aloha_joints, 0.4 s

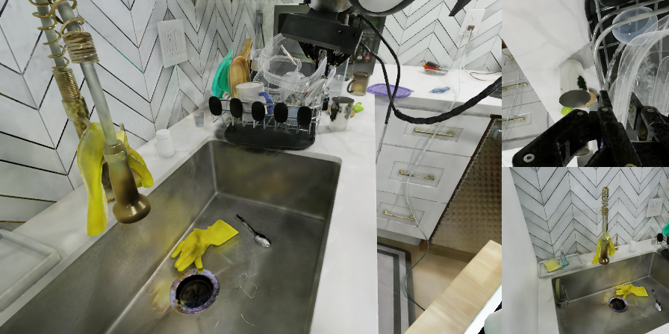R joints 27 -15 -14 -125 -38 122 96, 554 6 463, 33 -40 -85, 89 44 14, 18. Camera 85 534 618, 70 -47 -54, -56 -83 0
[0.467, -0.269, -0.252, -2.186, -0.671, 2.122, 1.671, 0.22]

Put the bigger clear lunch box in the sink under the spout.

[0.532, -0.282, -0.210, -2.143, -0.517, 2.014, 1.587, 0.00]
